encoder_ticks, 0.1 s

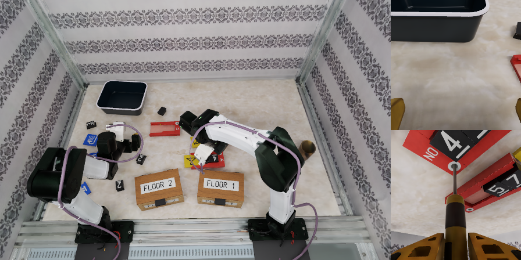R joints 46 107 83 -67 31 -89, 301 -121 109, 37 -37 -85, 70 71 -1, 17. L joints -5 93 21 46 -1 0, 380 281 57, 90 -4 -44, -5 -100 -1, 93. Camera -167 -41 893, 56 2 -83, -1 -100 -3
2571,3262,2991,1287,2400,1034,17,1993,3108,2283,2576,2040,2045,93

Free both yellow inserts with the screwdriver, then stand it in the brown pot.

2579,3229,3041,1213,2401,1049,2,1993,3108,2283,2576,2040,2045,93
